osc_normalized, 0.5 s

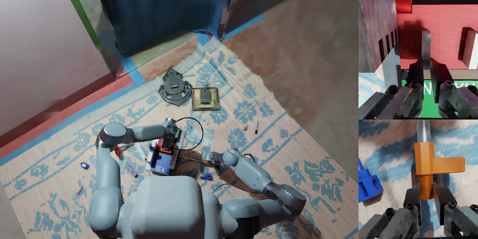R 302 -231 44, 6 23 -97, 97 -24 0, 16. L 428 38 68, -1 -1 -100, 23 97 -1, 9. Camera 48 -24 1555, 35 0 -94, 0 -100 0

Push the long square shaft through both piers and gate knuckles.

[0.012, 0.054, 0.000, 0.000, 0.000, 0.000, 1.00, 0.000, 0.000, 0.000, 0.000, 0.000, 0.000, 1.00]
